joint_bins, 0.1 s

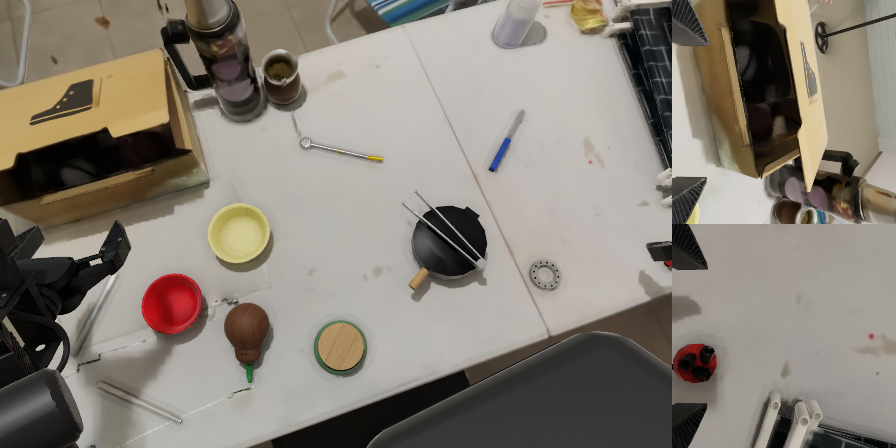R joints 63 -53 -54 -122 -58 73 4, 191 -579 95, 18 -14 -97, 7 -99 16, 108. L joints 1 24 19 -138 7 78 -33, 480 341 235, 79 -19 -58, -25 -97 -2, 108. Camera 166 63 862, 30 -10 -95, -32 -95 0

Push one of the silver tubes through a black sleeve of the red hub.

143 120 119 132 114 126 120 255 128 128 128 128 128 128 128 255
